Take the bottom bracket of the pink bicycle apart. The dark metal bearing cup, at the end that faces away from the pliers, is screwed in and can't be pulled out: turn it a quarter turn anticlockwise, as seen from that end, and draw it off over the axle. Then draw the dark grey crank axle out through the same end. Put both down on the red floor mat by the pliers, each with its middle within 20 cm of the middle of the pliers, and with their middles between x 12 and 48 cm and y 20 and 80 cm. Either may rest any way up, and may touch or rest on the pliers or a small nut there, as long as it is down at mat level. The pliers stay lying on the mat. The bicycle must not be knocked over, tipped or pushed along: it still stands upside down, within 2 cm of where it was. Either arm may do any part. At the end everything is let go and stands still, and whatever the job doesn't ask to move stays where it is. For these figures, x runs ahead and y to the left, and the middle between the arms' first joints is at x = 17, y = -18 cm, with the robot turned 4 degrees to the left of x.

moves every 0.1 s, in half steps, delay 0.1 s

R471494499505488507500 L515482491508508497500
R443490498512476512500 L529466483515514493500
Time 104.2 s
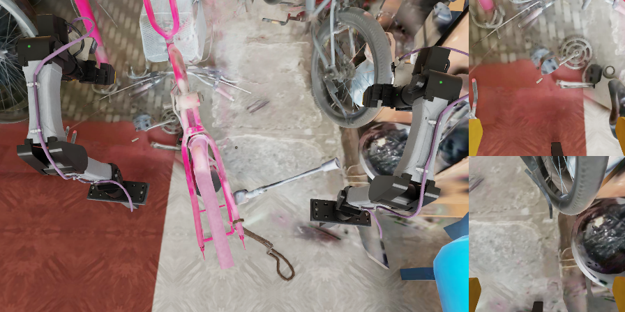C567 R616684378504589546600500492093 L397686398506590543599498489093

R416484497517464517500 L544448474521520490495
R399476493524456522500 L555434468526526485495
R395464492529454523494 L563426465530530485495
R393462494529454525494 L565424464529532483500
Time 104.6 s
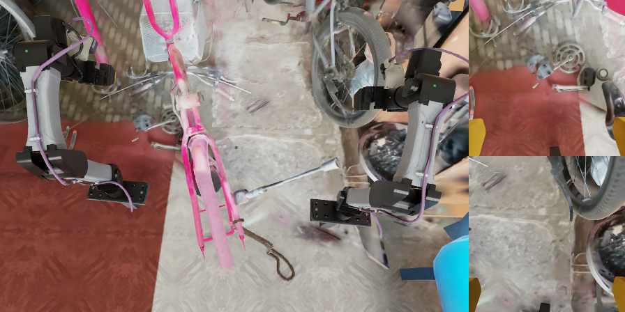C567 R606684378491586549600507506092 L400681395511587549599496484088

R392464497529454525495 L566426462527534483500
R394466496527454526500 L566428460527534483500
R393466494527454528500 L568430458525534483495
R395462494529454527500 L569430453525534483495
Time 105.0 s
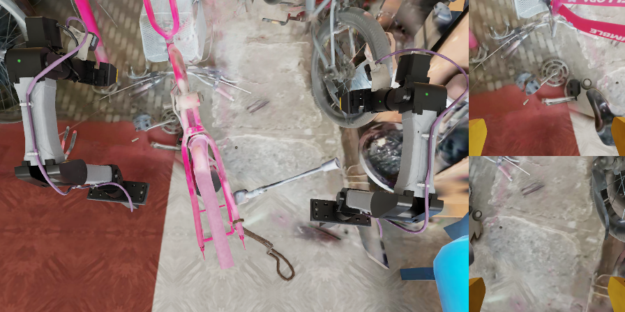C567 R592681377471580553595516527086 L408672392522578558596494472086

R395460492531454527500 L567428454527534483495
R395456492531454527500 L565428454527532483500
R395454492532452529494 L565428454527532483500
R395454492532454529494 L565426456527534483500
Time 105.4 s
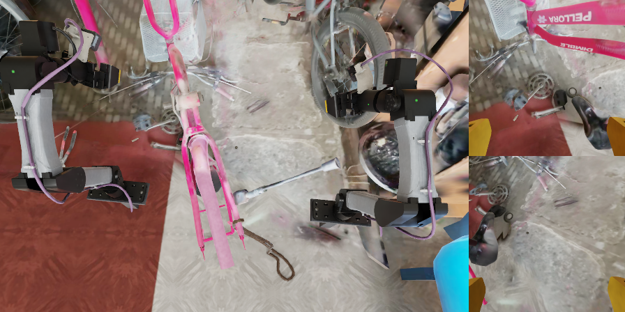C567 R577679377452570552585522548085 L415663387534570563591492459080

R397454492530454529495 L564424458529532483494
R396452488530454531500 L562422459529532483494
R399448490530456531500 L562420459531532482495
R398450488530456531500 L560414461533530480500
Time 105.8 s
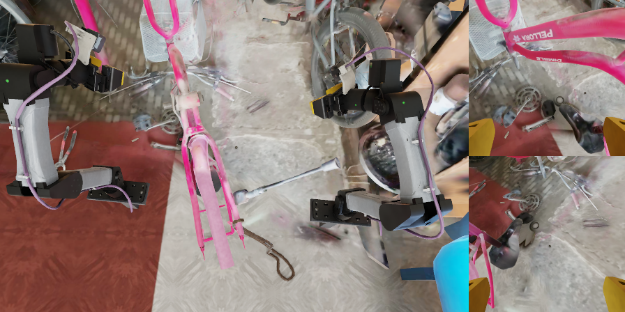C567 R563678377434560546570524567079 L423656382547562563584492446075

R398446486530456533495 L562414463535530478500
R400446485528456534495 L562414463535528478500
R400448487528454534500 L562416463535528478494
R401448489526454532500 L563418465532528476495
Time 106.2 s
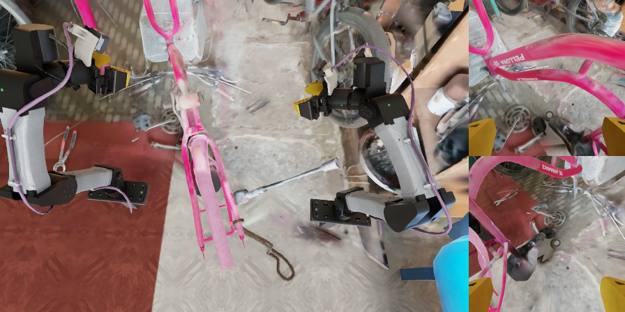C567 R548674375420546537551523583075 L432648377560551562574494434072

R401456491524454532500 L562422469532524476495
R401458489522454531500 L560428471530522476500
R402458485524454530495 L561438477528520477500
R404454485524452530495 L558444484526516475500
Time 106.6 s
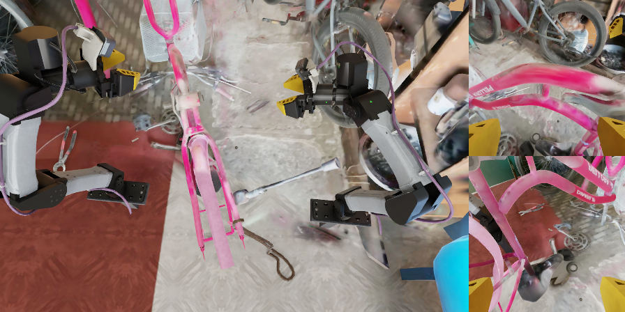C567 R532671375408532521528518594073 L445640370576537554559496420067

R405456482524452530495 L561450487524514475500
R407456482524452530500 L563450487524514473500
R409450478524454530500 L563452487521514472500
R410444473524456532500 L561452487521514470500
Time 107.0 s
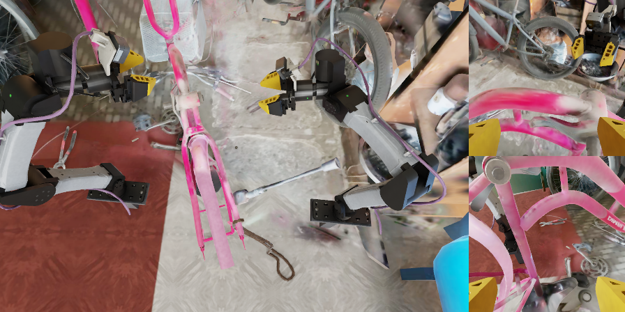C567 R519671374403523505508514599068 L455639366584530546549497413067

R411436469522460531500 L561452487519514468500
R414436464520462531500 L562452485519514468500
R420440463513466526500 L558450486519514468500
R433448465510472523500 L552452487517512471500
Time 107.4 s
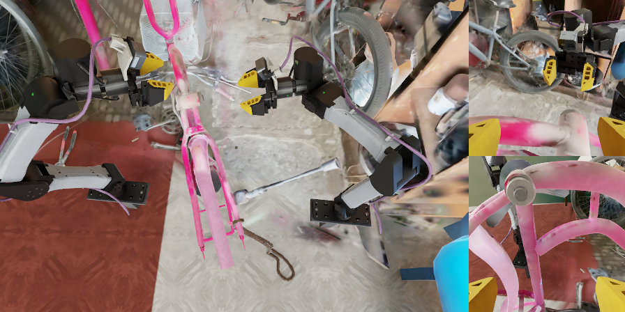C567 R504668371401513489490507599068 L466639363590521538539498408067

R446454469505478519500 L543454490516510473500
R465460476505484515500 L530458495512506478500
R472464479504486511500 L524464498511504480500
R472466481504488511500 L522468496509504482500
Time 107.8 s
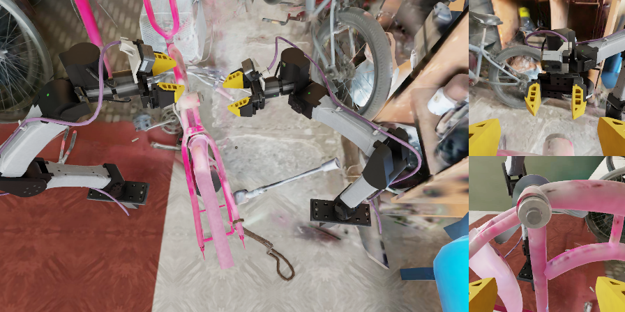C567 R496665368402507481481504598068 L473636362594512532533499405067

R472468479502488510500 L523472494507506483500
R474474480501488508500 L522474496505504485500
R477476484501490508500 L520476497505504485500
R477474486501490508500 L517476495506504487500
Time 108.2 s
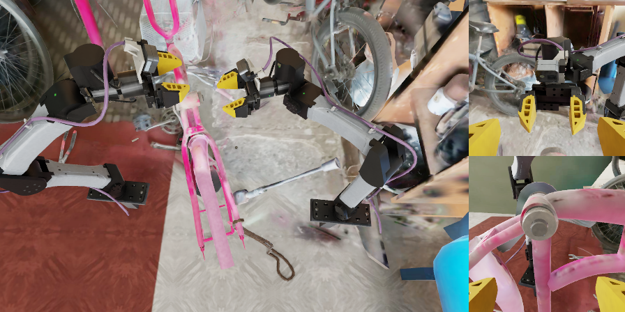C567 R493664367403505478478503597068 L476636361595509530530500405067

R477476484501490508500 L515478495506504487500
R477476484501490508500 L515478495506504487500
R483476487501492508500 L511480494506504489500
R490478488501492506500 L507480495504504489500
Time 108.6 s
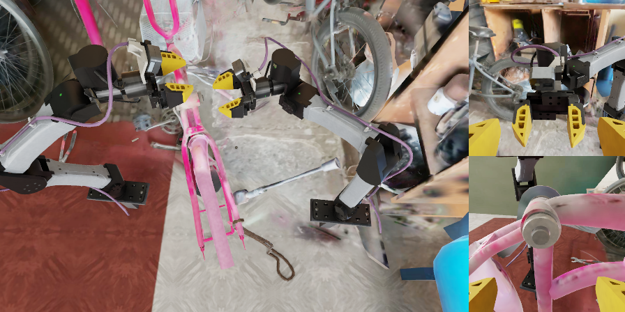C567 R490664366403503476476503597068 L478636361596506529529500404067

R494476491501494506500 L505478495505502491500
R494478491501494506500 L503480495505502491500
R494478491501494506500 L504482497503502491500
R494480491503494506500 L501480496503502491500
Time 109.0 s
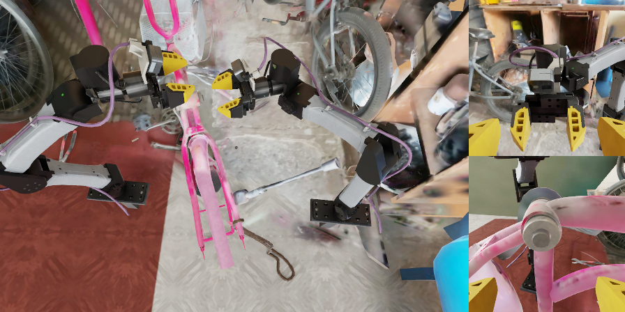C567 R490663366403503475475503597068 L478635361596506528528500404067

R496484491503494504500 L502484498503502493500
R497490492 L502490498
R499496496 L502494498
hold
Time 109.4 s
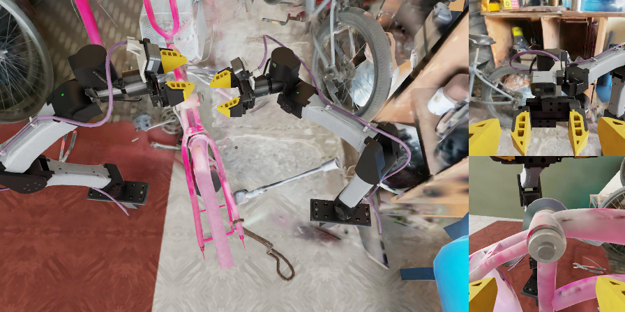C567 R489661364404501473473501596068 L479633361596502528528501404067

hold
hold
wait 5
R487498498
R477496494
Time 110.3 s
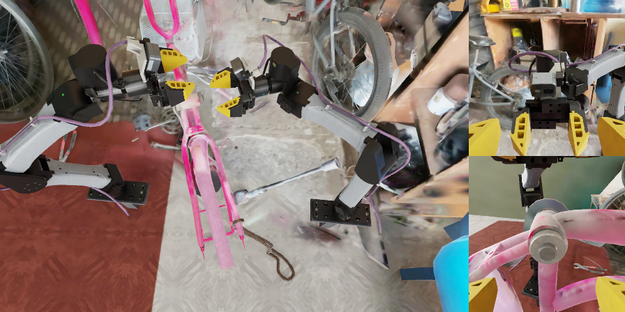C567 R489661364404501472472501596068 L479633361596502528528501404067

R468494491
R470496493
R476498500497506496500
R485502507495508497500
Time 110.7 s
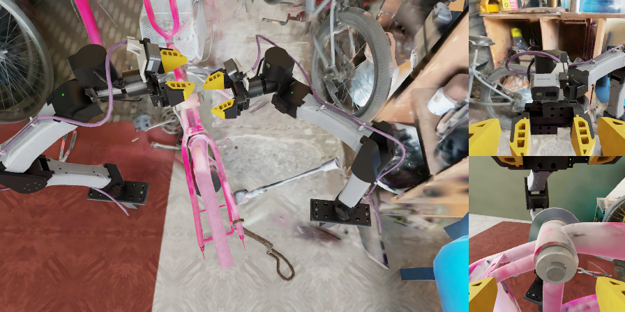C567 R484659361405500469469500595068 L479633360596502528528501404066

R485504509495508497500
R483504507495508497500
R479502506497506496500
R478500504497506496500
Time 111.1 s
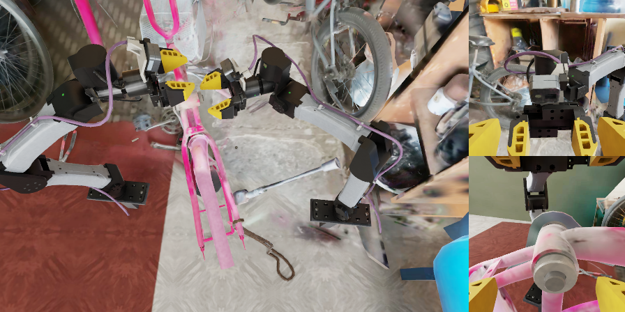C567 R483659361405500469469500595068 L479633360596502528528501404066

R485502507497508496500
R491504508497508496500
R494506509497508496500
R495506509497508496500
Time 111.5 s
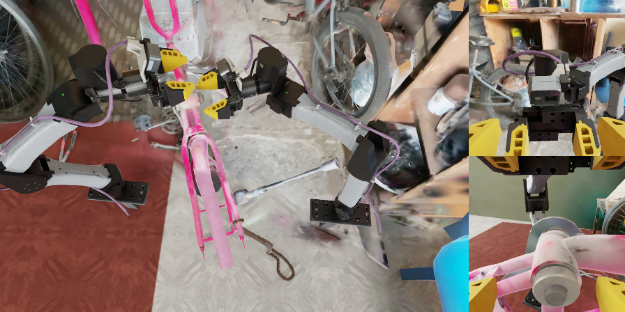C567 R481658360405500469469500595068 L479633360596502528528501404066

R495506509497506496500
R495506509497506496500
R497504507497506496500
R497504505
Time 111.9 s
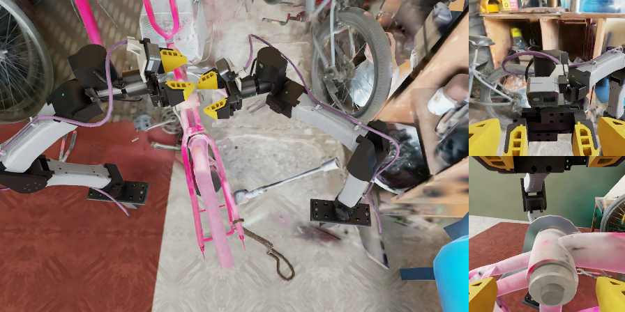C567 R480658361404501471471501596068 L479633360596502528528501404066

R498502502
hold
hold
hold
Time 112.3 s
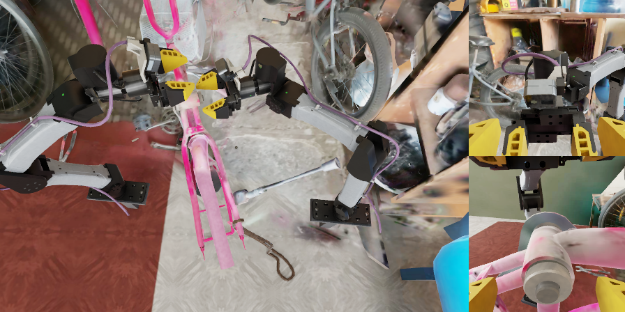C567 R480659362404502473473502596068 L479633360596502528528501404066

hold
R502498500502498502460
R502498500502498502460
R502498500500498502460
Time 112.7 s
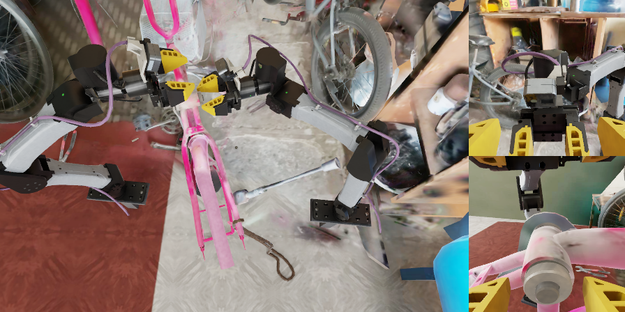C567 R480659362404502473473502596041 L479633360596502528528501404066

R502498500500500502467
R500498500500500502467
R500498500500500502468
R500498500521498506490
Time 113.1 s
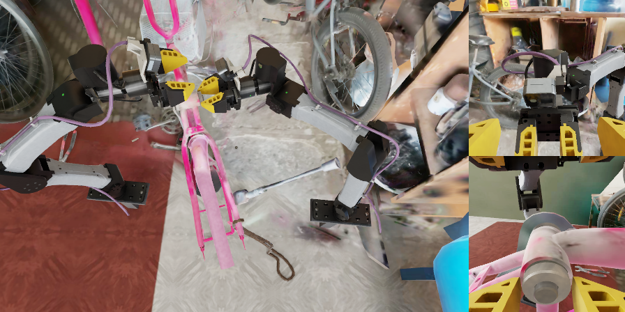C567 R480659362404502473473502596033 L479633360596502528528501404066

R500498500541498513490
R500498500575498523490
R502498500601500531490
R500498500622500535490
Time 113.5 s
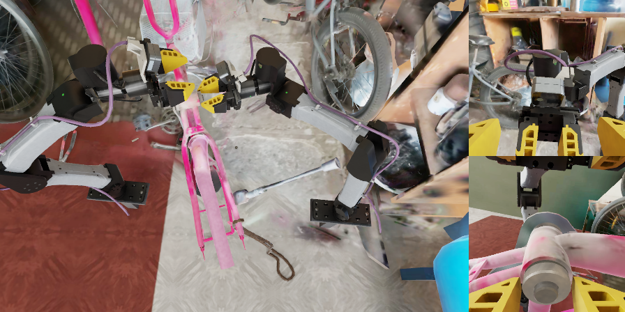C567 R480659362404502473473484595033 L479633360596502528528501404066

R500498500633500539490
R500498500640500542490
R500498500643500542490
R502498498641500542490
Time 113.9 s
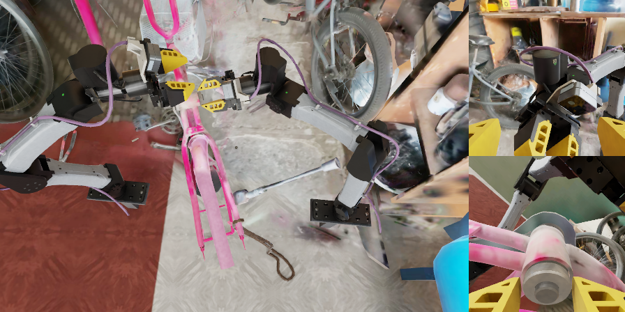C567 R480659362404502472479430568033 L479633360596502528528501404066

R500498498640500542490
R500498498633500541490
R500498500629500538490
R500498500592500528490
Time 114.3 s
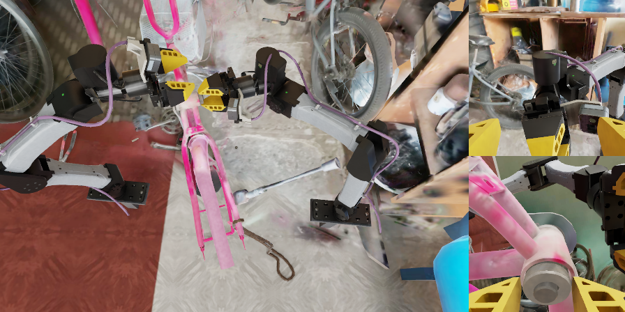C567 R480659361404502471494401512033 L479633360596502528528501404066

R500496498558500520490
R500496500532500511490
R500496498519502507490
R500496498513502506490
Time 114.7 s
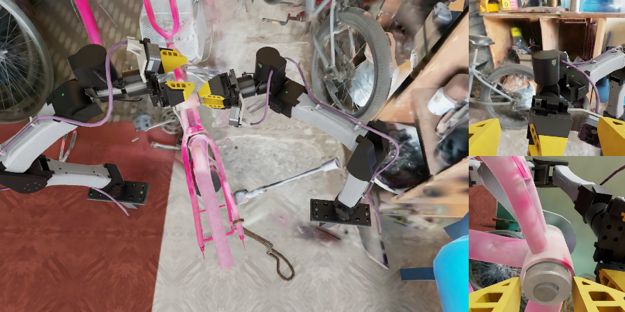C567 R480659361404502471503401485033 L479633360596502528528501404066

R500496498509502505490
R498496498507502505490
R498496498507502505490
R498496498507502505490
R498496498507502505490
R500496498507502505490
R500496498507502505490
R498496498507502505490
R511496502507502505490
R523496506507502505490
R534496508507502505490
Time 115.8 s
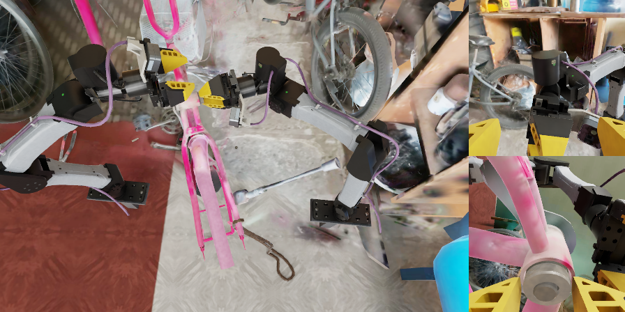C567 R481659361404501471504402482033 L479633360596502528528501404066

R544496508
R550484509498502498490
R555470511491500495490
R545440502481500493490
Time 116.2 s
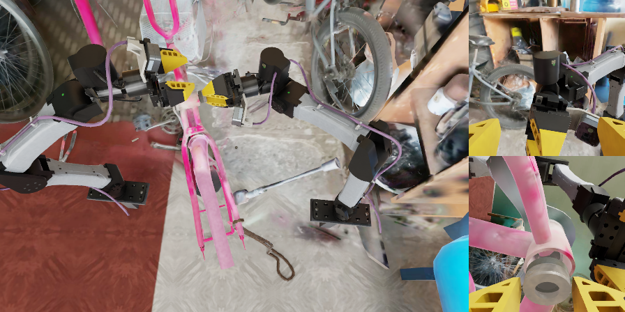C567 R483659363404501472505402479033 L479633360596502528528501404066

R535410490472498493490
R527382483468496491490
R521386482464496490490
R501412484463496486490
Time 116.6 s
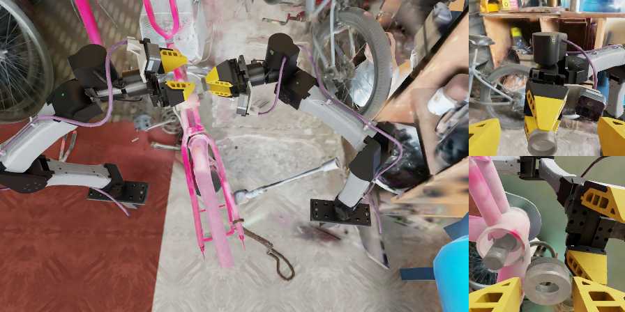C567 R487641363404497473507401485033 L479633360596502528528501404066

R478450492464496480490
R472498503466498478490
R478528504470498477490
R490540502474500478490
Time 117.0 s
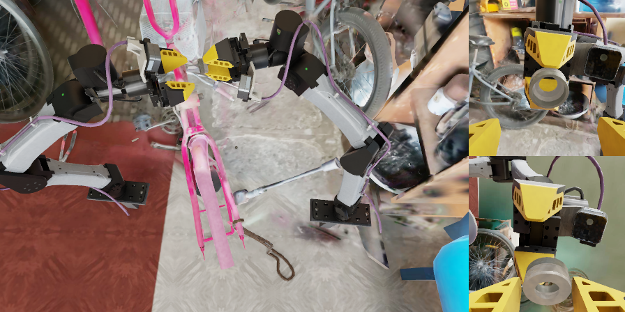C567 R485631362404497471505400493033 L479633360596502528528501404066

R497528505481502485490
R496520503484502489490
R498516502486502490490
R498514502488502492490
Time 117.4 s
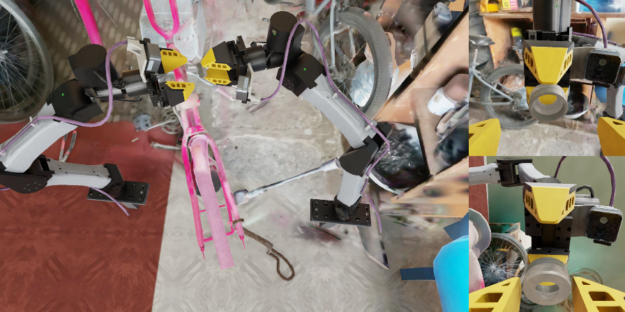C567 R484633363404499472501400498033 L479633360596502528528501404066

R498510502493500495490
R498506500
hold
hold
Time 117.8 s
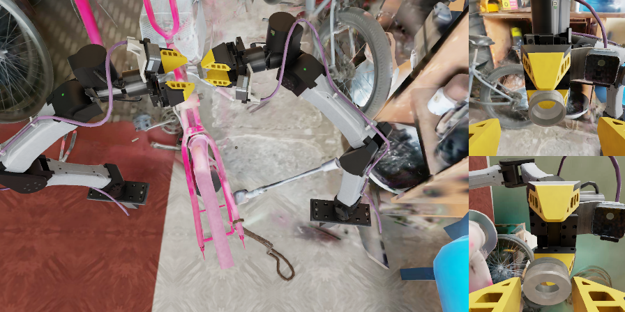C567 R484634363404501472499400501033 L479633360596502528528501404066

hold
L509502505
L519504507
L528504509
L528502511
L522494512503496495500
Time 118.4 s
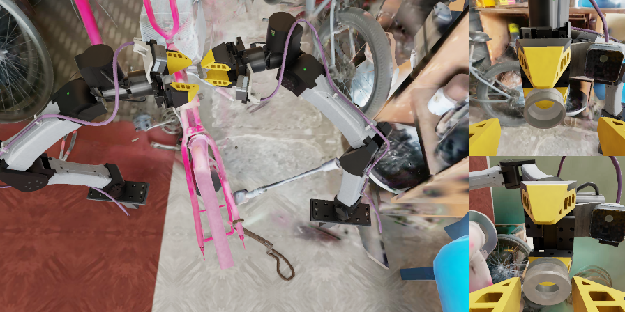C567 R484634363404501472499400501033 L482636361596506526526500403066

L510484510505496491500
L510480508505496491500
L511480514505494491500
L517484515505494493500
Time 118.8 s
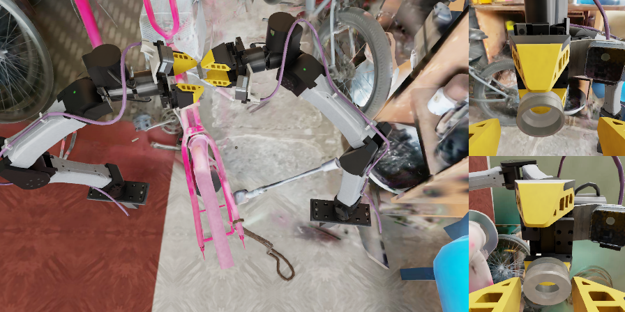C567 R484635363404501472499400502033 L484636361597506525525500403066

L517486515505494493500
L511482514505494491500
L502480512505494491500
L500478510505494491500
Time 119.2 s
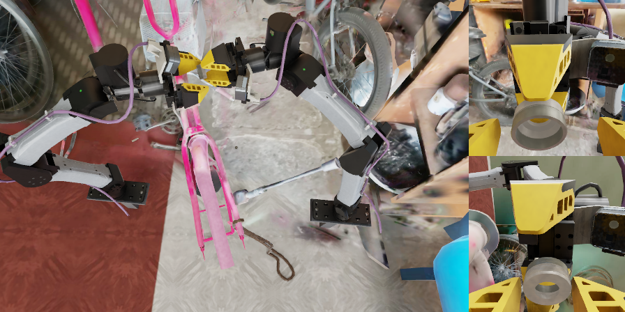C567 R484635363404501472499400502033 L487637362597506525525500403066

L500480510505494491500
L498480511505494491500
L498480511505494491500
L500486510503494493500
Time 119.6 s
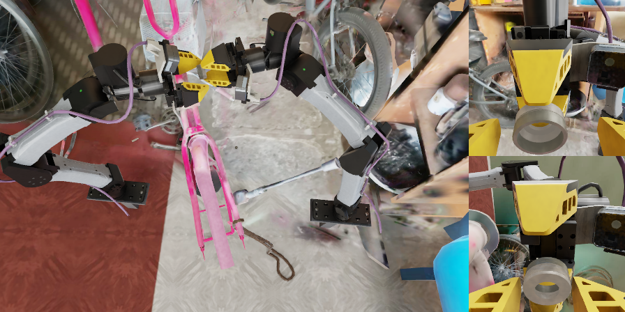C567 R484635363404501472499400502033 L487636362597504525526500403066

L499492508501496496500
L501498506
hold
L500504502
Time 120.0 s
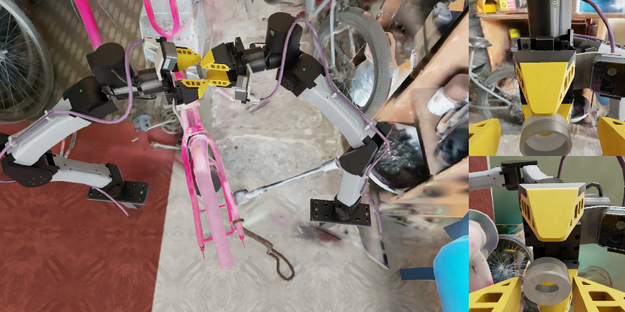C567 R484635363404501472499400501033 L486634363596501527527501404066

L500506502
L500506502
L502506500
L502506500
L502506500
L500504500
L500504500
L500504498500500502460
L500504498500500502460
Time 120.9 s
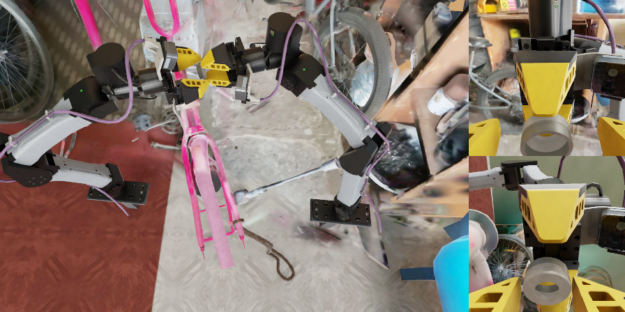C567 R484635363404501472499400501033 L487634363596501527527501404057

L500504498500500502460
L500504500500500502467
L500504498500500502468
L500504498500500502468
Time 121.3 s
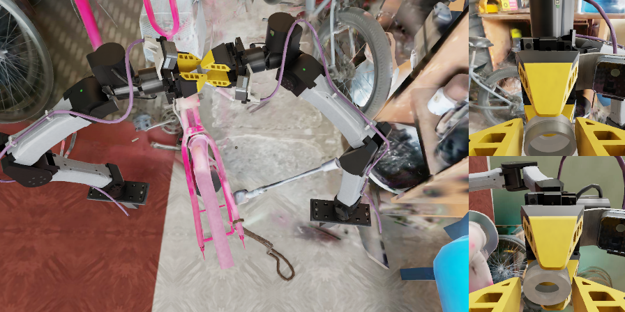C567 R484635363404501471499400501033 L486634363596501528528501404033

L500504498
L500504498
L500504500
L500504498
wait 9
R500498502500502500533
R500498502500502500533
R500498502500502500529
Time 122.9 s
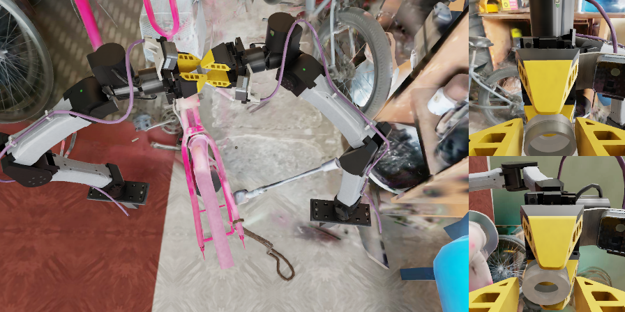C567 R484635363404501472499400501064 L487635363596503528528500404033

L498492502
L498488502
L498488502
L500488502
R519500503496498499500 L469488499
R536504508491498497500 L440490494501498496490
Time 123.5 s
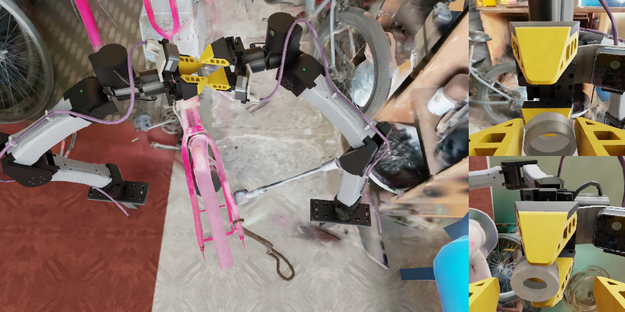C567 R484635363404501472499400501065 L487636363596504528528500404033

R549504512489498496500 L417488488500496498490
R549498503479498496500 L408488498498492500490
R547478490475498496500 L413498513493490507490
R538472475471496497500 L424516530488486514490
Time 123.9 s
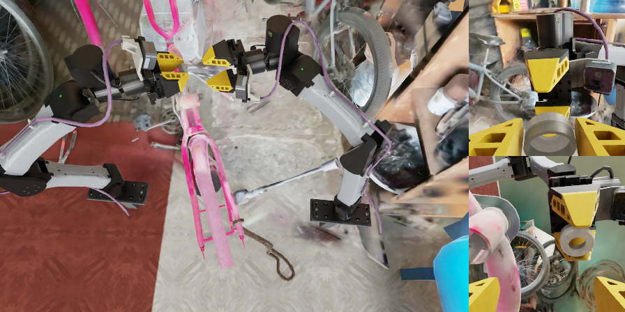C567 R485642367403504474494401509065 L474633364594501535535501406033

R532472472467494498500 L431524537485486519490
R528482477463494496500 L428516531487486519490
R525486479462494494500 L425506525489486516490
R525484479462494494500 L425506523488488514490
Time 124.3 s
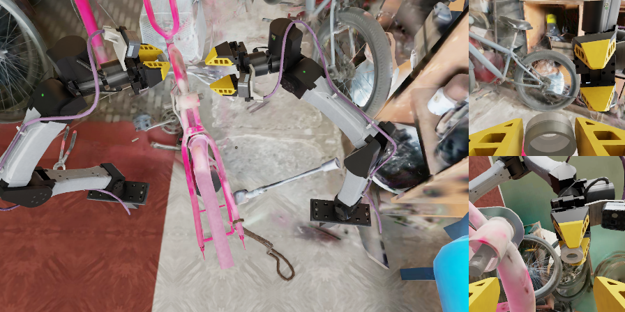C567 R486643367403503474490404525065 L461636374587510548549499413033

R525482479462496494500 L429510523488488514490
R526482477462496494500 L433516524486488515490
R526482477460496495500 L435522522484490515490
R524480477461496497500 L434524520482490513490
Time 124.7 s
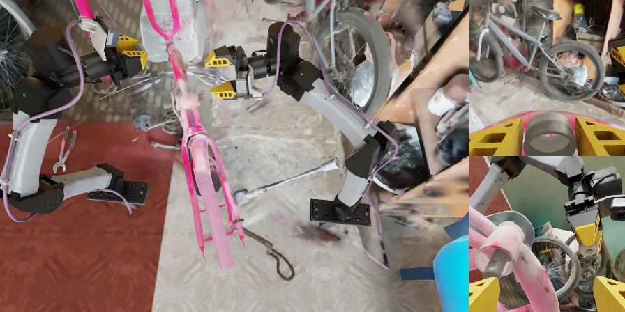C567 R486646367404504474485411542065 L447636381578517560561500421033

R525480479463496496500 L437530521480488514490
R525480479463496496500 L440540517478488514490
R525478479462496494500 L439544513478488512490
R524478477462496494500 L439544511479488510490
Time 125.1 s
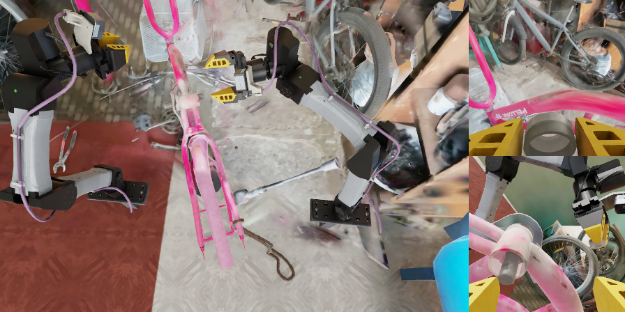C567 R486649367404503474481421559065 L435640387567527570572499431033

R524478477463496496500 L440548507477488508490
R524482477463496496500 L441550502477486508490
R523482480463496496500 L445552498479486508490
R523480480463496496500 L448558495477486506490
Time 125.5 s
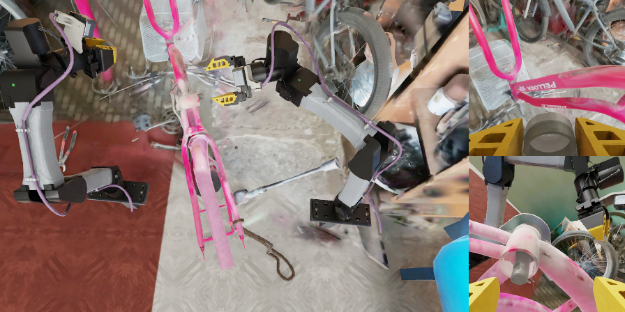C567 R486652367404503474478437574065 L421648392552539576583498444033

R523478480463496496500 L448568495474486505490
R523478480463496496500 L450578493472484503490
R523478480463496496500 L450582491472484501490
R523480480462496494500 L451580486474482503490
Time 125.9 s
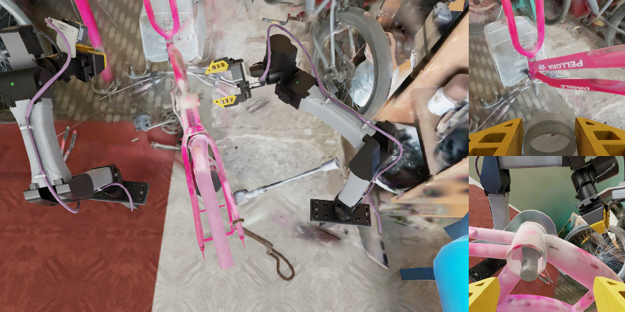C567 R486655367403503474476451584065 L412657394543548577588496453033

R523480480464496494500 L451576484474480503490
R523480480465496496500 L448574483474480505490
R523480480463496496500 L444576483474478505490
R523480480463496496500 L445578485474476505490
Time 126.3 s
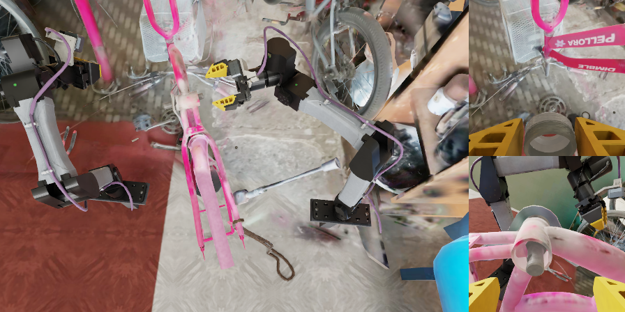C567 R486658367403504474474469591065 L403668394533557575593494464033

R521478480465496496500 L447580485474476505490
R521478480465496496500 L445576485474476505490
R521478480465496496500 L441572486477476506490
R512478478471496499500 L441572488477476506490
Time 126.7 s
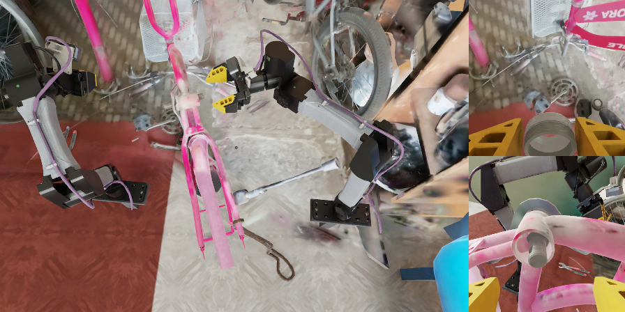C567 R486660367403504474474488596065 L394680393521567571597493477033

R504474475478496500500 L440574492477476506490
R497474474484496503500 L438572497479474506490
R491474473491498504500 L435572499481474505490
R486478476494498503500 L433574502481474505490
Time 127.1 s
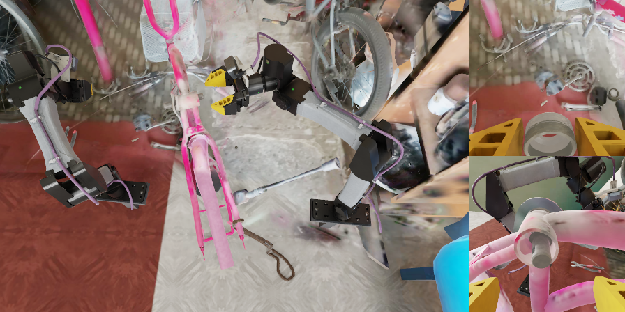C567 R485661365404503472472501596065 L384693391509577564600495492033

R485482482 L435574501481474505490
R483484487 L437574501480474503490
R480484491 L438576497480472503490
R479486496 L438576497480470502490
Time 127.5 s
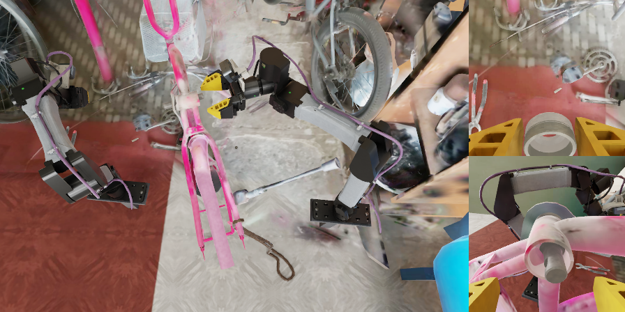C567 R483661362404503472472502596065 L377703390501583556600497502033

R484486499 L440578494480470500490
R490486502 L442578494482470499490
R494484503 L444580492481470497490
R496482503 L447580489481470497490
